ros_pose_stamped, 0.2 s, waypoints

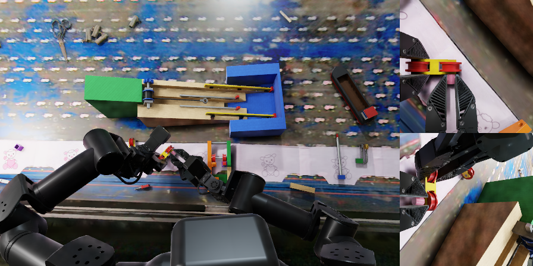R 338 161 29, 56 66 -51, 75 -66 -4, 12. L 320 216 21, 17 -15 -97, -66 -75 0, 23. Camera 153 -7 1102, 24 7 -97, 1 -100 -7
right_pose: {position: {x: 0.3383, y: 0.1610, z: 0.0285}, orientation: {x: -0.795, y: -0.348, z: -0.445, w: 0.220}}
right_gripper: {position: 0.0121}
left_pose: {position: {x: 0.3198, y: 0.2157, z: 0.0207}, orientation: {x: 0.929, y: -0.353, z: 0.107, w: 0.040}}
left_gripper: {position: 0.0227}

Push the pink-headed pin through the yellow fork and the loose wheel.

right_pose: {position: {x: 0.3420, y: 0.1653, z: 0.0312}, orientation: {x: -0.794, y: -0.347, z: -0.447, w: 0.222}}
right_gripper: {position: 0.0000}
left_pose: {position: {x: 0.3196, y: 0.2152, z: 0.0210}, orientation: {x: 0.929, y: -0.353, z: 0.108, w: 0.041}}
left_gripper: {position: 0.0085}
